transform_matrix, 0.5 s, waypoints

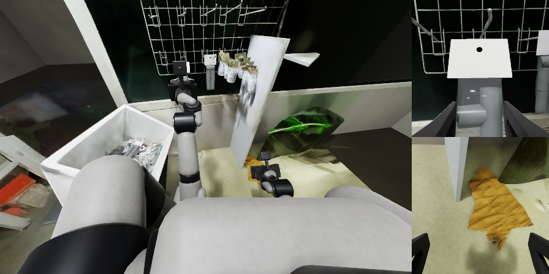R 419 -249 313, 73 -14 -66, -1 -98 20, 89. L 585 155 719, 98 12 13, 12 -99 -1, 40. Base. Camera 63 61 918, 70 0 -71, 0 -100 0
right matrix: 0.679 -0.009 0.734 0.419 0.140 -0.980 -0.141 -0.249 0.721 0.198 -0.664 0.313; gripper: 0.089
left matrix: -0.127 0.123 0.984 0.585 -0.025 -0.992 0.121 0.155 0.992 -0.009 0.129 0.719; gripper: 0.040
base: 0.000 0.000 0.000

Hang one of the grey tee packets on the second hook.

right matrix: 0.679 -0.008 0.734 0.420 0.140 -0.980 -0.140 -0.249 0.721 0.198 -0.664 0.313
left matrix: -0.147 0.113 0.983 0.586 -0.011 -0.994 0.112 0.139 0.989 0.005 0.147 0.734; gripper: 0.035
